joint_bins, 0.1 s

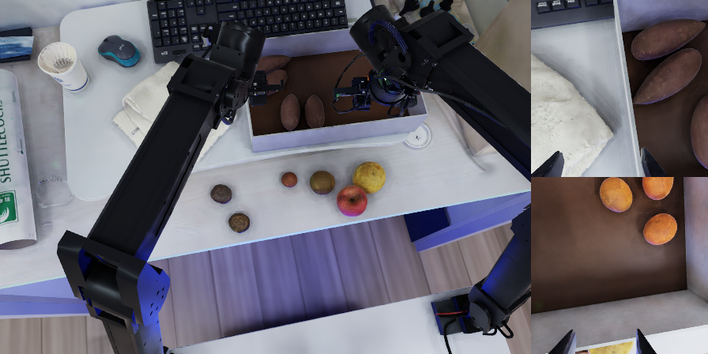R joints 23 108 103 -72 12 30, 387 -177 167, 22 -12 -97, -16 -98 9, 36. L joints -30 113 108 -52 -14 -19, 453 78 178, 52 -7 -85, -14 -99 0, 48. Camera 73 93 821, 31 -6 -95, -18 -98 1

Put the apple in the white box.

138 116 109 133 129 138 120 140 112 108 138 133 136 254
